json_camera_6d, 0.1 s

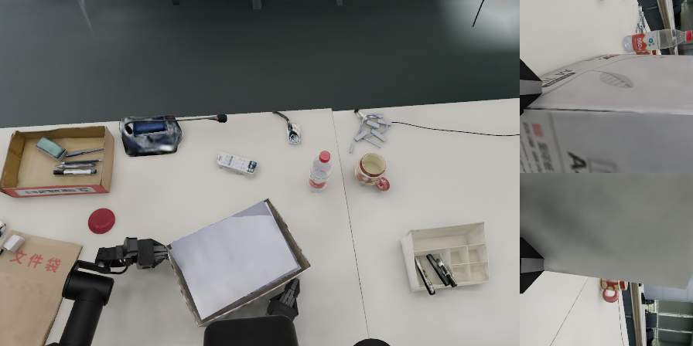R 103 326 1222, 45 -73 51, 89 41 -20, 0. L -251 239 1273, 92 -2 38, 17 91 -37, 0. Camera 1325, -2 -39 -92
{"right": {"position": [0.103, 0.326, 1.222], "rotation": [0.062, -0.546, -0.835, 0.890, 0.410, -0.201], "gripper": 0.000}, "left": {"position": [-0.251, 0.239, 1.273], "rotation": [0.341, -0.408, -0.847, 0.173, 0.913, -0.370], "gripper": 0.000}}

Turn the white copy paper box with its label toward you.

{"right": {"position": [0.101, 0.318, 1.222], "rotation": [0.057, -0.524, -0.850, 0.887, 0.418, -0.198], "gripper": 0.000}, "left": {"position": [-0.250, 0.247, 1.273], "rotation": [0.358, -0.399, -0.844, 0.108, 0.916, -0.387], "gripper": 0.000}}
